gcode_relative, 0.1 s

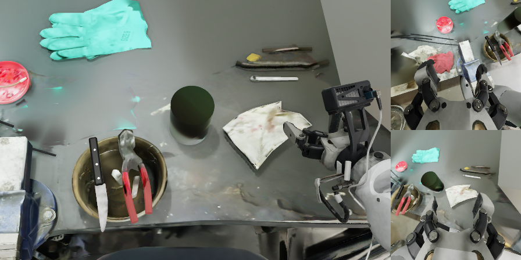R 450 -261 223, 80 30 -51, 28 -95 -11, 88. L 360 377 249, 66 -27 -70, -27 -96 11, 88. Camera 151 1 871, 40 -9 -91, -4 -100 8

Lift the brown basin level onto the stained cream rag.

T1 G91 G1 X-0.9 Y11.7 Z-4.5 A0.0 B2.3 C-0.2 S74.0
T2 G91 G1 X1.6 Y-10.6 Z-3.5 A-0.5 B1.5 C1.3 S73.9
